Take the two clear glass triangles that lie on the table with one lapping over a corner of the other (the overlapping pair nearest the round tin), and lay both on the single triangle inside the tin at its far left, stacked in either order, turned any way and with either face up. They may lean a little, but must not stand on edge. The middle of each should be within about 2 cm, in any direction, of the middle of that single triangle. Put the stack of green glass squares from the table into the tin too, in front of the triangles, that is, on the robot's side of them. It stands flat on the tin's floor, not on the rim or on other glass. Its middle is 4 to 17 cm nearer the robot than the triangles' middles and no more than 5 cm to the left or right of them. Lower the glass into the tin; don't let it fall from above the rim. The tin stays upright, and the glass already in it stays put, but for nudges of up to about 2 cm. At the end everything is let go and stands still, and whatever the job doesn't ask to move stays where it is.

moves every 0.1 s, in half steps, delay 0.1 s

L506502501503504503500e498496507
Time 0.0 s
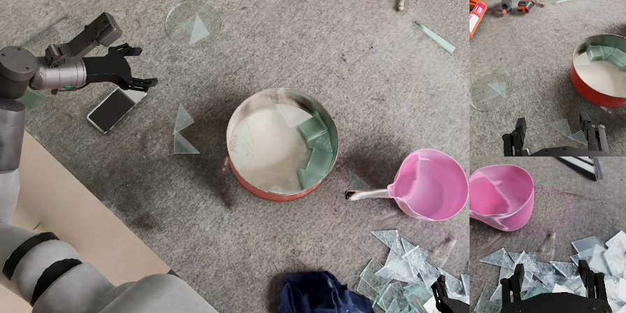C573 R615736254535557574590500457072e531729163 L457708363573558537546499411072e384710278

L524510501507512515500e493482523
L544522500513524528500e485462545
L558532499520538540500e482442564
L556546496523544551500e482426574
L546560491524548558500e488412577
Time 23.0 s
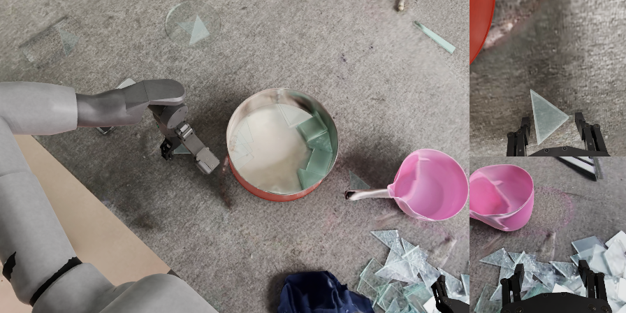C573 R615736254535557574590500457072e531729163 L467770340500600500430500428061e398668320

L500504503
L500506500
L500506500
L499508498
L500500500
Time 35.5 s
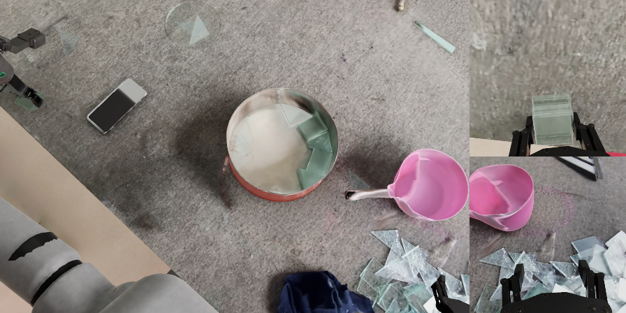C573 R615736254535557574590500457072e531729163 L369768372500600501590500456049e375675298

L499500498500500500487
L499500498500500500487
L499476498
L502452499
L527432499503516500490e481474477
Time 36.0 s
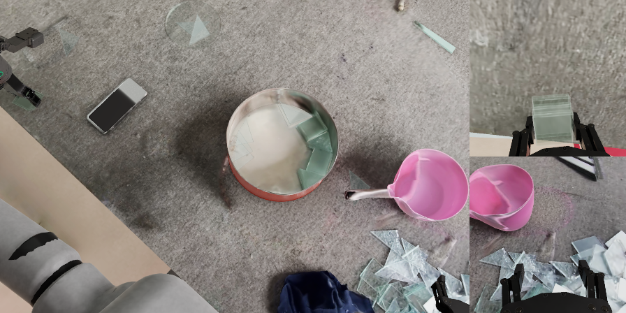C573 R615736254535557574590500457072e531729163 L368765371500600500590500456049e374674297

L551420492506530501490e475472463
L562418488508538504490
L564422487510538502490
L567424487510538502490
L566424490508540504490e488460479
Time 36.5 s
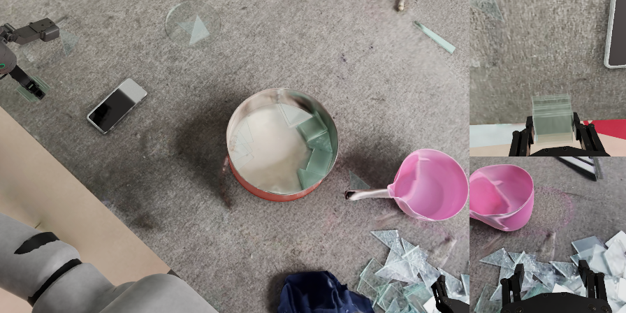C573 R615736254535557574590500457072e531729163 L380748369499600505576504435049e370669290

L568424489508540504490e491454486
L564424487508540506490
L557428487509536508490
L558432489508534506490
L533460493504520505490e502468499
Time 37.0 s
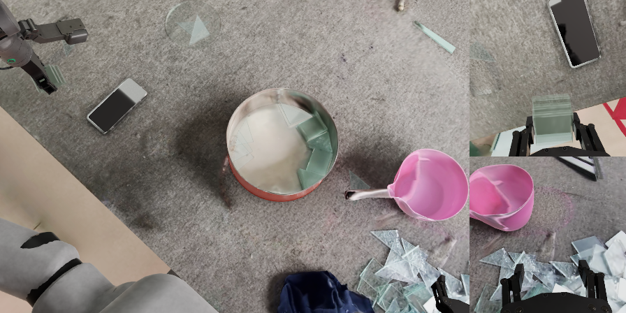C573 R615736254535557574590500457072e531729163 L398727366498599514547513413049e368661286

L509488498501506502490
hold
hold
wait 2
L505502503e502500506
L530508512499506498490e509504521
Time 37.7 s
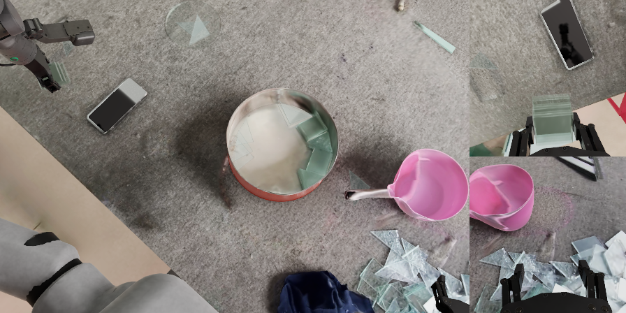C573 R615736254535557574590500457072e531729163 L401724366497599515542515410049e368657287

L565516519497514497490e520510543
L597524524496522495490e531516563
L625530527496528495490e545520577
L654532524496532495490e560522590
L676534517495536494490e575522596
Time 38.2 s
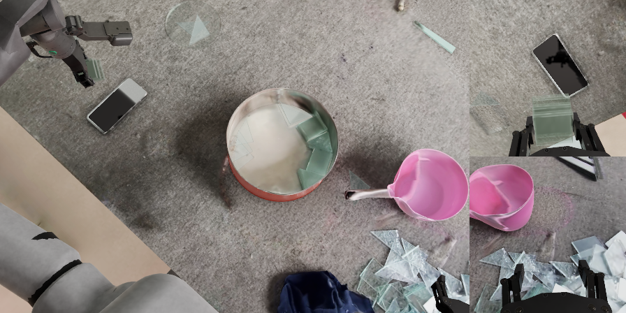C573 R615736254535557574590500457072e531729163 L423729371503599513526512404049e376661299

L692532504495538494490e590522595
L701528491496540495490e604520590
L708530470496542495490e615520582
L705526454496542495490e624518570
L698520439497542497490e629514557
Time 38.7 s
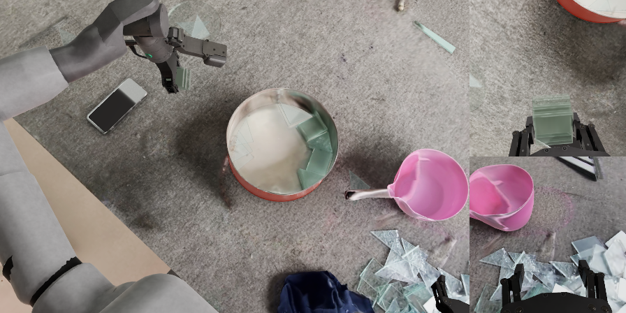C573 R615736254535557574590500457072e531729163 L473737369511599507492508401049e400666321

L687516428499540498490e631510543
L670512418499538498490e625508530
L649508417502534499490e614506516
L626504421502530499490e599502507
L600502429502524499490e581500501
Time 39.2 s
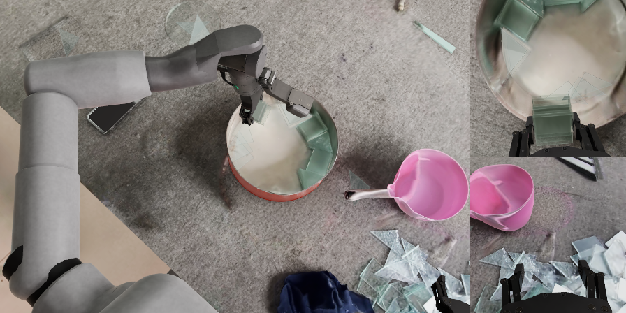C573 R615736254535557574590500457072e531729163 L513741352514599502462508408049e429668330

L571502448502518499490e558500499
L540500467502510499490e534500498
L517500489e514498499
L504498499
hold
